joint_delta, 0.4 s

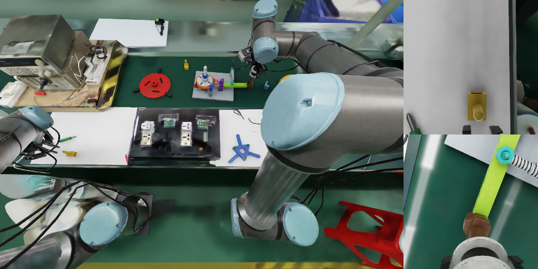R joints 87 -64 86 -118 -103 66, 677 -275 146, 8 -23 -97, 94 33 0, 54. L joints 127 -88 124 -126 -90 -52, 268 670 94, 0 0 -100, -100 2 0, 20. Camera 76 1 753, 38 0 -93, 1 -100 0

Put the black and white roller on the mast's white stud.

R499502503494500499460 L500500500500500500501
